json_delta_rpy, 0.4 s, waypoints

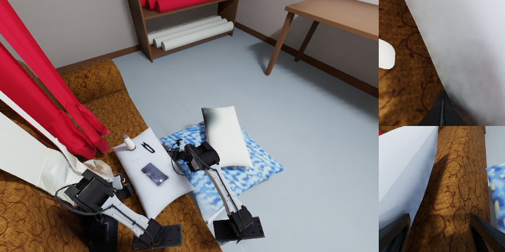R 487 134 36, 50 83 -23, 57 -52 -64, 72. L 268 348 63, 69 -30 -66, 7 -88 48, 0. Camera -86 27 1012, 62 -3 -78, -8 -100 -2

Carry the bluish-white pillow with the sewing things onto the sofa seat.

{"right": {"position": {"x": -19.1, "y": 3.0, "z": -44.2}, "rotation": {"roll": 0.7, "pitch": -1.5, "yaw": 2.9}, "grip": 0.74}, "left": {"position": {"x": -11.8, "y": -34.3, "z": -11.4}, "rotation": {"roll": -6.7, "pitch": 0.2, "yaw": -1.1}}}
